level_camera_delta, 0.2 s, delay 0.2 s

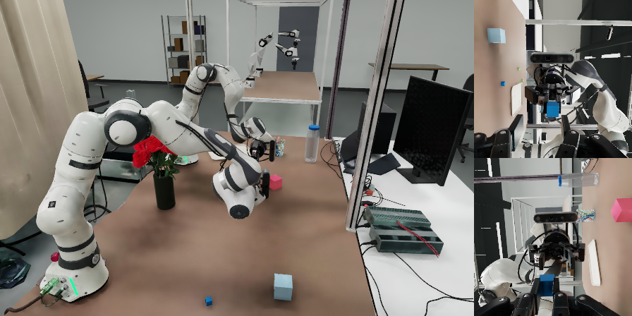R 58 577 1175, 14 -1 99, 1 100 1, 19. L 78 589 1254, -19 0 -98, 0 -100 0, 49. Camera 868, 0 42 91, 100 0 0

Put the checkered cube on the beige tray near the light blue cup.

R512515502499504502481 L503501493500499499499
